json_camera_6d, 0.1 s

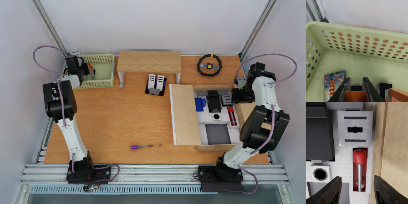R 415 -2 957, -1 36 93, 100 -1 1, 39. L -425 -212 1140, -19 -44 88, 97 -20 11, 16. Camera 961, 0 -50 -86
{"right": {"position": [0.415, -0.002, 0.957], "rotation": [-0.016, -0.932, 0.361, 1.000, -0.013, 0.011], "gripper": 0.039}, "left": {"position": [-0.425, -0.212, 1.140], "rotation": [-0.132, -0.875, -0.465, 0.973, -0.205, 0.109], "gripper": 0.016}}

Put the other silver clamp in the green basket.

{"right": {"position": [0.415, -0.002, 0.957], "rotation": [-0.017, -0.932, 0.363, 1.000, -0.014, 0.012], "gripper": 0.039}, "left": {"position": [-0.419, -0.216, 1.137], "rotation": [-0.117, -0.865, -0.488, 0.978, -0.185, 0.092], "gripper": 0.000}}
